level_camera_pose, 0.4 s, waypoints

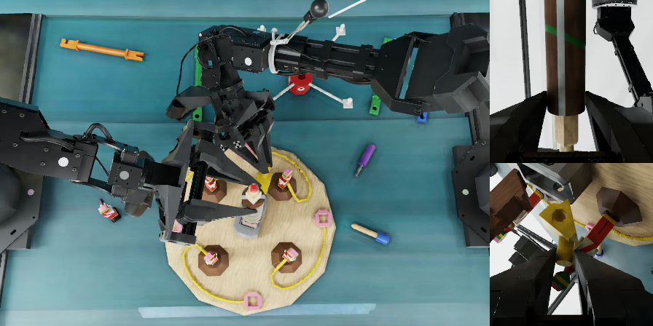R 35 680 197, 37 58 -73, 39 61 69, 14. L 7 544 113, 93 35 -14, 15 -1 99, 29. Camera 775, 1 96 28, 100 -1 0
R509670299537558427539561569014 L502636278593535486515499599029

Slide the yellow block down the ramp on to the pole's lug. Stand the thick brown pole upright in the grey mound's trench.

R509670299536558427539561569000 L502637278592536486516499599018
